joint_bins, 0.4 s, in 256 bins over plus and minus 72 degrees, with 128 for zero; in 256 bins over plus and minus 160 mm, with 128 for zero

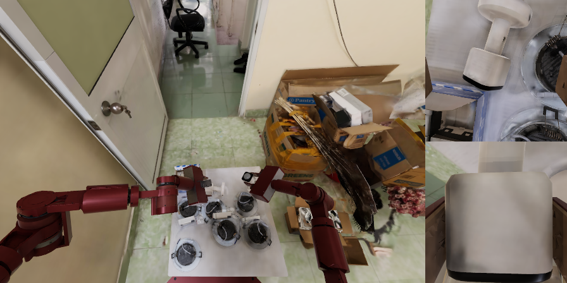R joints 133 -99 -75 -65 25 61 102, 589 -167 126, 47 47 -75, -80 59 -13, 46. L joints 11 86 12 -72 -46 43 -6, 548 31 135, 26 -39 -88, -96 -21 -19, 70. Base. Camera 275 1 874, 57 0 -82, 0 -100 -1

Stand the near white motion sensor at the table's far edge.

123 126 139 155 182 86 99 114 116 143 135 153 79 129 183 242 128 128 128
